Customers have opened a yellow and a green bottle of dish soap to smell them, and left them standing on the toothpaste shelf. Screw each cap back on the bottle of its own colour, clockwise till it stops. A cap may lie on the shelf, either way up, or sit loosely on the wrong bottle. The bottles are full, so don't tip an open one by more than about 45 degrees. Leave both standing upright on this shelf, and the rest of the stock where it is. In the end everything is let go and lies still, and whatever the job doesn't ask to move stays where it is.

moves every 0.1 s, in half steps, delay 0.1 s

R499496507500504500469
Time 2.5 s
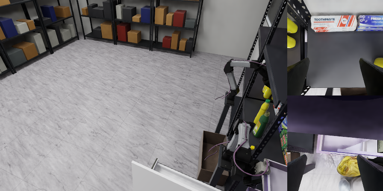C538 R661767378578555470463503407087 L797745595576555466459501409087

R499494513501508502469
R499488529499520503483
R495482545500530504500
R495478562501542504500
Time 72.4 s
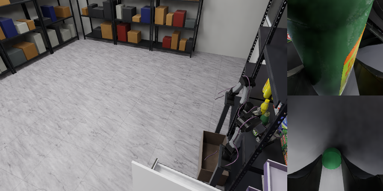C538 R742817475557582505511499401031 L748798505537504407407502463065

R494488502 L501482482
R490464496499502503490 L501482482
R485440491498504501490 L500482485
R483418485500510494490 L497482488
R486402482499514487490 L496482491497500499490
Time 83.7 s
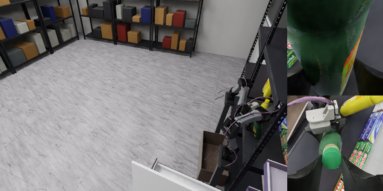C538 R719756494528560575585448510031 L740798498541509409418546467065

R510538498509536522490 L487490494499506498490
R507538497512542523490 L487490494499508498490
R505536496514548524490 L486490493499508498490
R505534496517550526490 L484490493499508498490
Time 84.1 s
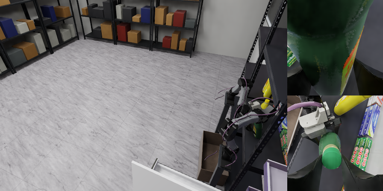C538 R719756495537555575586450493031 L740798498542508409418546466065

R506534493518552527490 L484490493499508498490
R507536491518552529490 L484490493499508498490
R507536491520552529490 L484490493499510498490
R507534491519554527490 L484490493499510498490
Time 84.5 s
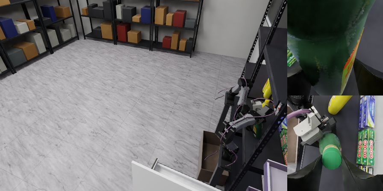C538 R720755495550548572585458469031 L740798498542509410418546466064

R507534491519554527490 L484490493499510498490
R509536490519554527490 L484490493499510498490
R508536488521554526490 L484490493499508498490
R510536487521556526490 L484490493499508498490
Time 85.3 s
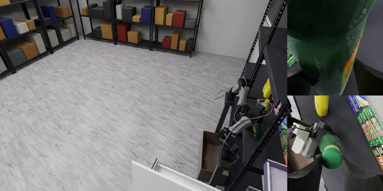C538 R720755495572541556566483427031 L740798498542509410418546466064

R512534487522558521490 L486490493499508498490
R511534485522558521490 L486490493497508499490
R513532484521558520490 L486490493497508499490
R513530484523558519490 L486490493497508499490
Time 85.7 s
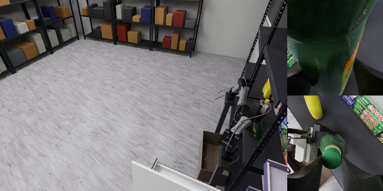C538 R720756494580541543548499412031 L740798498542509409418546467064

R511528485520558518490 L486490493497508499490
R511526485520558518490 L486490493498508501490
R513524484521558515490 L487490494498508501490
R513522484523560514490 L487488494496506501490
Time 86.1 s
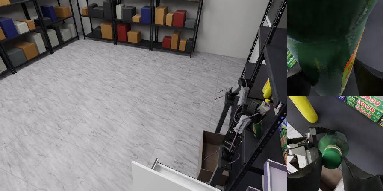C538 R720757494585543529526512404031 L740798498541509409418548468064

R512520482523560514490 L487490494496506501490
R513518484522560513490 L489490494497506503490
R511516485524560512490 L489490494497506503490
R513516484523560510490 L489488494495506504490
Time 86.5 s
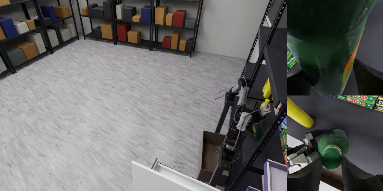C538 R720758493586549511498525403031 L739798498541509409419549468064

R514514486525560509490 L489488494495506504490
R512514487525560507490 L489490494495506504490
R511514489525560507490 L489488494495506504490
R511514489526560505490 L489490494495504504490
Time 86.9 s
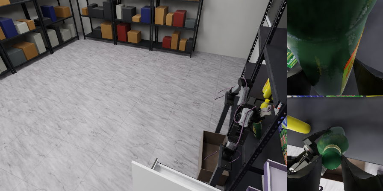C538 R720758492584555498476533409031 L739798498540509409419549469064

R513512490526558505490 L490488496496504506490
R512512493527558504490 L491490495496504506490
R512512493527558504490 L491488495496504506490
R500500500500500500490 L491488495496504506490
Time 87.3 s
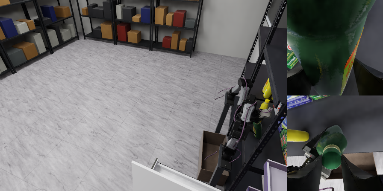C538 R719759491577561484452540422031 L739798498540509409419549469064

R500500500500500500490 L491488495494504507490
R499506496494496502490 L490488496496504506490
R499506496 L490490496495504504490
R501506497 L491490495495504504490
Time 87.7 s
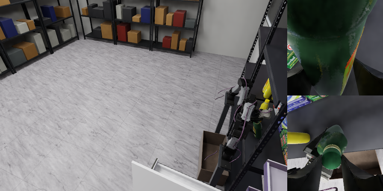C538 R719759491577562483450541424031 L739798498540509409418549469064

R501506497 L492490497495504504490
R501506497496502501520 L491490495495504504490
R501506497496502501520 L492490497495504504490
R501506497496502501517 L492490497496504506490
R502502495 L499490498496500506490
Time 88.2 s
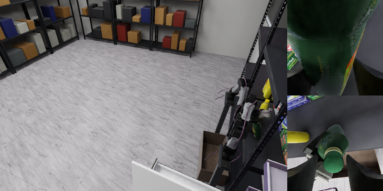C538 R719759492576563483450540424050 L737798498537509408418549471063

R502500495 L513488499496496506490
R503498497 L517488500494494507490
R505496496 L517488500494492507490
R503490497493498492500 L517488500496494506490
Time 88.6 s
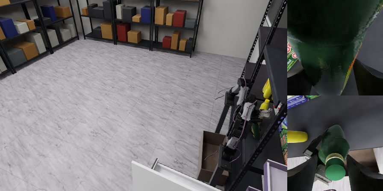C538 R719760492575563482449539423050 L736798498535509407417549473063

R500486496488492487500 L517488500494494507490
R500484494482482481500 L517488500494492507490
R498482494473472476500 L517488500494492507490
R497486488468464479500 L517488500494492507490
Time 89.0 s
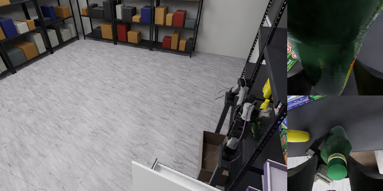C538 R719759493579560485455540420050 L736798498535509407417549473063

R498490486465462482500 L519488499496492506490
R498494484462458487500 L519488499496492506490
R497500486459456489500 L517488500496494506490
R496506489458454491500 L517488500493494505490
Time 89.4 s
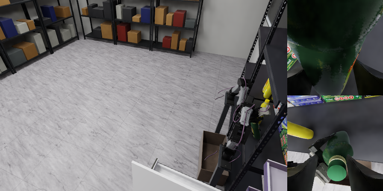C538 R720756493587549498478536409050 L736798498535509407417549473063

R496512489457454494500 L517488500495494504490
R496512489459454495500 L517488500496492506490
R495512493461454494500 L519488499496492506490
R496512495470466495500 L517488500495494504490
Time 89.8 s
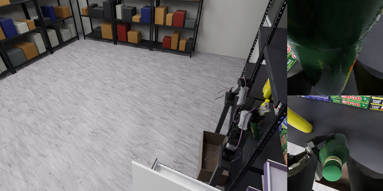C538 R719756493589545508497524403050 L736798498535509407417549473063

R496512495478478498500 L517488500495494504490
R498512494485488500500 L517488500496494506490
R500508496491494499500 L519488499495492504490
R500508496494496500500 L519488499495492504490
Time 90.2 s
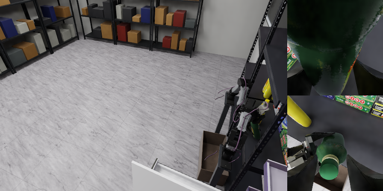C538 R719757493588546515509514401050 L736798498535509407417549473063

R500506496 L517488500495494504490
R500506494 L517488500496494506490
R501506493 L517488500495494504490
R501506493 L519488499495492504490
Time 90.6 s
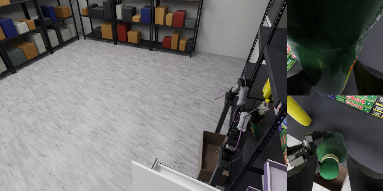C538 R719757493588546515510514401050 L736798498535509407417549473063

R501506493 L519488499495492504490
R501506493 L519488499495494504490
R500506494 L517488500496494506490
R500506494 L517488500496494506490
R500504494 L519488499495492504490
R500504494 L517488500495492504490
R500504494 L519488499495494504490
R500504496 L517488500496494506490
R500504496 L517488500496494506490
R500504496 L519488499495492504490
R500504496 L519488499495492504490
R500506496 L517488500495494504490
R500504496 L517488500495494504490
R500502496 L517488500495494504490
L517488500495492504490
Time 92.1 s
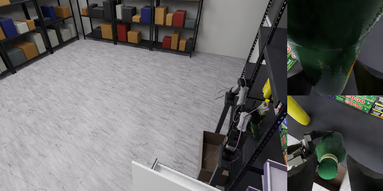C538 R719757493587546515510513401050 L736798498535509407417549473063

L517488500495494504490
L517488500495494504490
L517488500496494506490
L517488500495492504490
R502502499 L517488500495492504490
R504502500503500497500 L517488500495494504490
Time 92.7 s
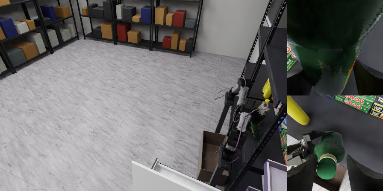C538 R719757492588546515510512401050 L736798498535509407417549473063

R504502500 L517488500495494504490
L517488500496494506490
R501500502500498500460 L517488500495494504490
R499500503500498500460 L517488500495492504490
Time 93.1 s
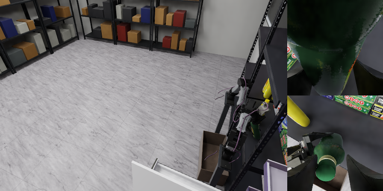C538 R719757493588545516510514402042 L735798497535509407417549473063

R500502496496502501467 L520488501494492507490
R500504494496502501471 L518488501494492507490
R500502496496502501471 L517488500494494507490
R500502496496502501471 L517488500494494507490
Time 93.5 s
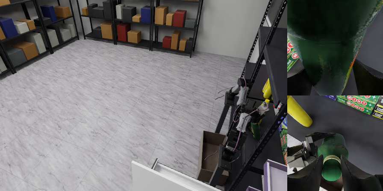C538 R719757493588544517511515402030 L735798497535509407417549474062

R502506495501508502490 L517488500494494507490
R502508495503514503490 L518488501494492507490
R504512494511528506490 L520488501494492507490
R506514493516540508490 L517488500496494506490
R507508491520548507490 L515488500496494506490
R508506493523550508490 L515488500494494507490
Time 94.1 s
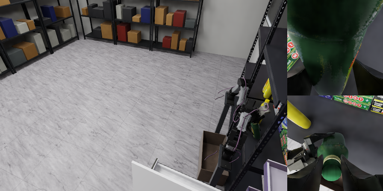C538 R719758492588546510500521402030 L735798497535509407417549474062

R507506495525552507490 L515488500494494507490
R507506497526552507490 L515488500496494506490
R507504501529552503490 L513488501496494506490
R508504503531554503490 L513488501494494507490
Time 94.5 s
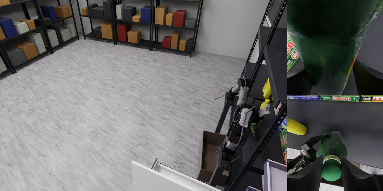C538 R719758491586552495477528407030 L735798497535509407417549474062

R506504504533554502490 L515488500494494507490
R507502508533552502490 L515488500496494506490
R508502510535552501490 L515488500496494506490
R507504512535552501490 L515488500496494506490
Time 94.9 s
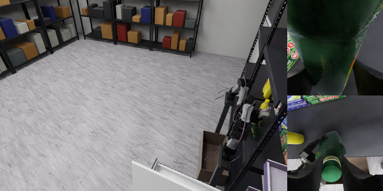C538 R719759489579558477452534419030 L735798497535509407417549474062

R507506517537552500490 L515488500496494506490
R506504521539552500490 L515488500496494506490
R509504522533540497490 L513488501496494506490
R510502526530526494490 L513488501495494504490
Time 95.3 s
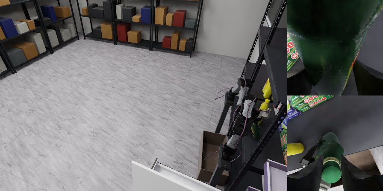C538 R718759488572561467437538433029 L735798497535509407417549474062

R510502526524518495490 L513488501495494504490
R510502524520514496490 L513488501495494504490
R510502524520512496490 L511488500497494503490
R508502525518510497490 L511488500497496503490
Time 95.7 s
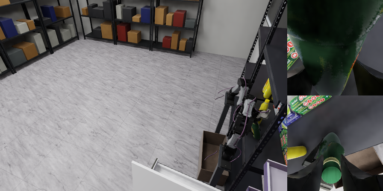C538 R718759487570562465434540437029 L735798497535509407417548473062

R508502525518510497490 L511488500495496504490
R510502524518510497490 L511488500497496503490
R505502513510506498528 L511488500497496503490
R503502501502502499528 L511488500497496503490
R501502504497494497524 L511488500497496503490
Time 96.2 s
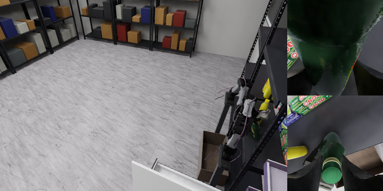C538 R718759488570563466433542438043 L735798497535509407417548473062

R499498503490486496500 L511488500497496503490
R495494504484474492500 L511488500497496503490
R493486505480464487500 L511488500496496501490
R491482506472456483500 L511488500496496501490
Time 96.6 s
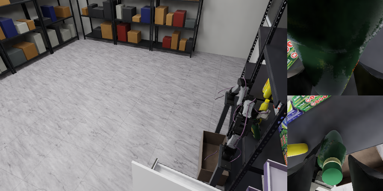C538 R719761490573561471438543434056 L735798497535509407416548473059

R489482504465452482500 L512488502496496501460
R488486503461452483500 L512488502498496501460
R488488498459452484500 L512490502498496501460
R488490496457452485500 L512488502
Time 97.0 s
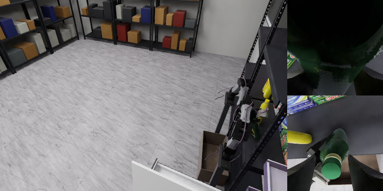C538 R717759492584552486460542419056 L735798497535509407416547473056

R488494496454452486500 L512488502
R486500497452452487500 L511488500
R487504499452452489500 L511488500
R484506502453450491500 L512488502
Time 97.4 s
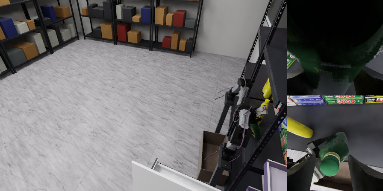C538 R716757493591542500486531406056 L735798497535509407416547473056

R483508505454448493500 L512488502
R483510507459454495500 L512488502
R486510508466460496500 L511488500
R490508508476474499500 L512488502
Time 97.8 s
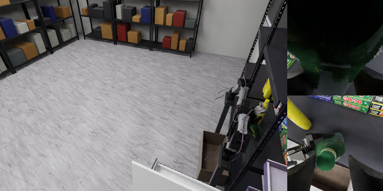C538 R715757493591540512506516402056 L735798497535509407416547473056

R493506509485484500500 L512488502
R497504508492492501500 L511488500
R497504508496494501500 L511488500
R497502508 L511488500
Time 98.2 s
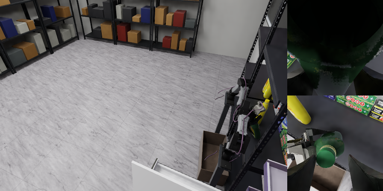C538 R714758493590540516514509401056 L735798497535509407416547473056

R498502505 L511488500
R498502505 L511488500
R498502505 L511488500
R500502504 L509490501
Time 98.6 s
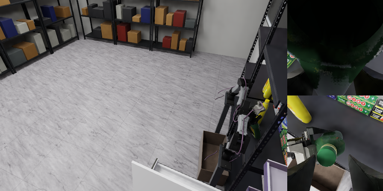C538 R714758493590541517515508402056 L736798497535509407416546473056

R500500504 L507490501
R498502505 L504490500
R500500504 L503490501
R500500504 L503490501
R500500504 L503490501
R500500504 L503490501
R500500504 L503490501
R499500503 L503490501
L503490501
L502492499
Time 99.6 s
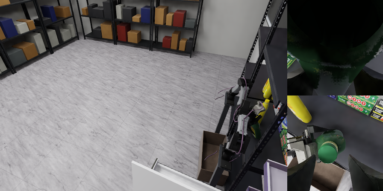C538 R714758494590541518516508402056 L737798497536509407416546472056

L500492500
L497492499
L497492499
L497492499
R504502505 L497492499
R508502510 L497492499
R513504510499500503500 L496492500
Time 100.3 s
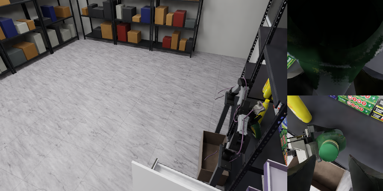C538 R714758495589541518516509402056 L737798498537509408416546471056

R516506507 L497492499
R512500504 L497492499
R507494501 L496492500
R504492500 L497492499
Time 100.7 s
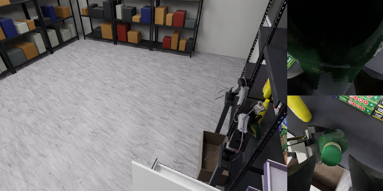C538 R716760496589543517516507402056 L737798498537509408416546471056

R504492500502502499460 L497492499
R504492499502502499460 L496492500
R504490499502502499462 L496492500
R504490500504502499470 L496492500
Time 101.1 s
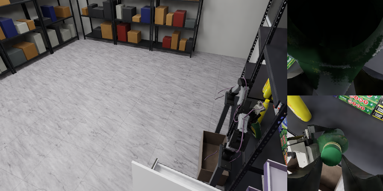C538 R716760496589543517516507402031 L737798498537509408416547471056

R504490500504502499470 L496492500
R504490500504502499470 L496492500
R506494500506508500490 L496492500
R506496500512514502490 L496494500
R508498499519528503490 L497494499
R509498496526540505490 L497494499
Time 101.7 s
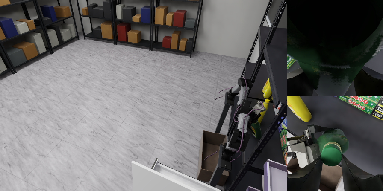C538 R716760496589543517515508401031 L737798498537509408416547471056

R509498494532548504490 L496494500
R508498493534554504490 L495494498
R507498491536558503490 L496494500
R510498492539560501490 L497494499
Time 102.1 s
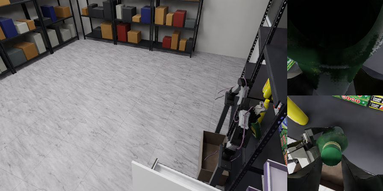C538 R715760495588548505498515401032 L737798497536510407417548472056

R512496493542562498490 L498494501
R512496493542562496490 L497494499
R512498493540560497490 L496494500
R512498493540560497490 L496494500
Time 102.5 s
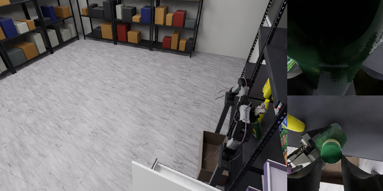C538 R715761495584553490473526407031 L738798497537510407417548472056

R512498493539560495490 L496494500
R512498493537558496472 L496494500495498504490
R513498495529544492473 L496494500495498504490
R514496497522530491474 L493494499493498505490
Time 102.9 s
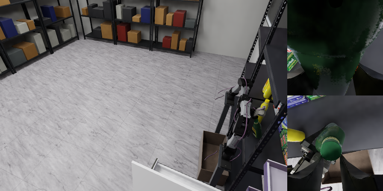C538 R715762495578557476450536421014 L738798498538510408418549471055

R511492496514518492500 L490496497495502504490
R509488494508510493500 L488496496495502504490
R507488495504506494500 L488498496495504504490
R507488495504506494500 L488498496495504504490
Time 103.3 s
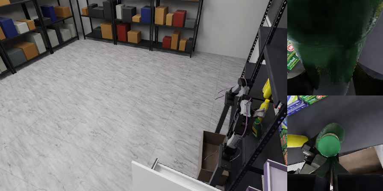C538 R716762495577558474444542428000 L739797498539509408418549470055

R506488493502506495500 L488498496495504504490
R506488493502506495500 L488498496495504504490
R506488493502504495500 L488498496497504503490
R507488495502504495500 L488502498
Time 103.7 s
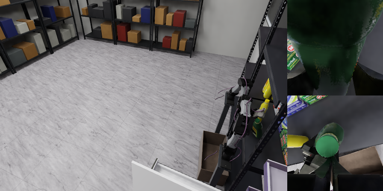C538 R716762495577558474444542429000 L739797498539508408418548469055

R506488493500504496500 L488502498
R506490493500504496500 L488502498
R506488493502504495500 L488502498
R506488493502504495500 L488502498
R506490493500504496500 L488502498
R506490493500504496500 L490502497
R506490493500504496500 L490502497
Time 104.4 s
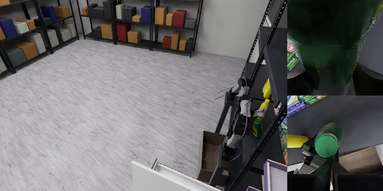C538 R716762495577558474444542429000 L739797498539508408418548469055

R505490491500504496500 L491502499
R506490493500504496500 L493502499
R506488493502504495500 L493502499
R507488495500504496500 L493502499
R506490493500504496500 L493502499
R507488495502504495500 L493502499
R507490495502504495500 L493502499
R507490495500504496500 L493502499
R502490495499498498500 L496502500
R499490498500492500500 L496502500
R492488497497480503540 L496502500
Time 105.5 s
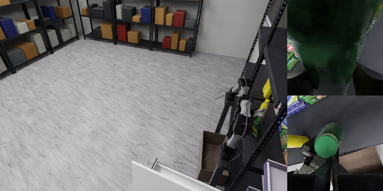C538 R716762495577558474444542428000 L738797498539508408417547469055

R489486494493468505540 L497502499
R490490485481460501540
R490498480470454499517 L504502500
R494502479462450496510 L507502501
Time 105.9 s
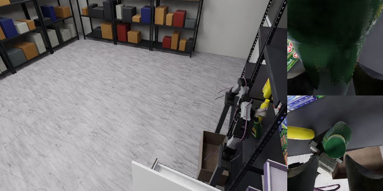C538 R715758496581557489458544421054 L737797497537508407416547471055

R495502478459448495500 L507502501
R497502475459450495500 L507502501
R499504477459450495500 L507502501
R504508483461454494500 L507502501
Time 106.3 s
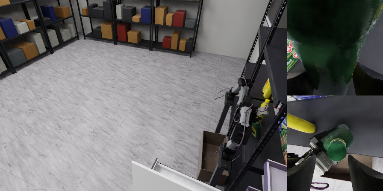C538 R716756495586552500477538410055 L737797497537508407416547471055

R506510489462456496500 L507502501
R506514493464458497500 L506502500
R507514495468458496500 L506502500
R501514497476468499500 L504502500
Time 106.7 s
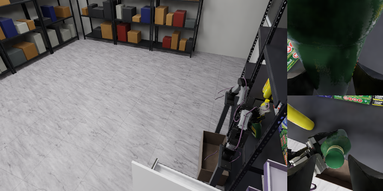C538 R719755494587548510496527404055 L737797497537508407416547471055

R501512497476468499500 L504502500
R505510502479466496500 L506502500
R503510501484472498500 L504502500
R498510501484474498500 L506502500
